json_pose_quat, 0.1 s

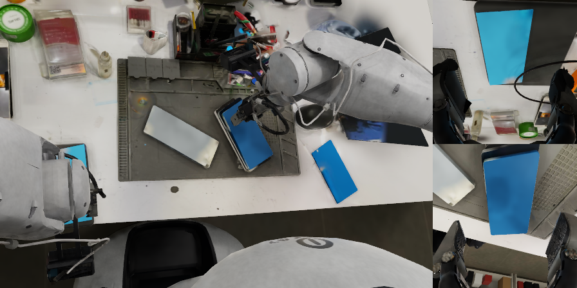R 394 -111 119, -1 1 -100, 43 -90 -1, 92. L 210 272 124, 0 0 -100, -9 100 0, 89. Camera 154 199 856, 22 -28 -93, -6 -96 28
{"right": {"position": [0.394, -0.111, 0.119], "rotation": [0.004, -0.975, -0.220, 0.004], "gripper": 0.092}, "left": {"position": [0.210, 0.272, 0.124], "rotation": [0.002, -0.046, 0.999, -0.001], "gripper": 0.089}}

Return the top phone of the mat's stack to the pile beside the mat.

{"right": {"position": [0.394, -0.113, 0.119], "rotation": [0.003, -0.976, -0.218, 0.004]}, "left": {"gripper": 0.090}}
